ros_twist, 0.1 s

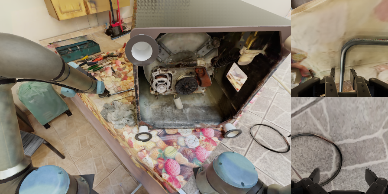R 110 -768 80, -4 20 -98, -98 -19 0, 88. L 611 222 24, 16 -51 -85, 95 30 0, 32. Camera -121 2 717, 70 -5 -72, -8 -100 0

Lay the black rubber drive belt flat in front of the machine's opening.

right_twist: {linear: {x: 0.000, y: 0.000, z: 0.000}, angular: {x: 0.00, y: 0.00, z: 0.00}}
right_gripper: {position: 0.087}
left_twist: {linear: {x: -0.023, y: -0.015, z: 0.147}, angular: {x: 0.18, y: 0.04, z: 0.01}}
left_gripper: {position: 0.031}
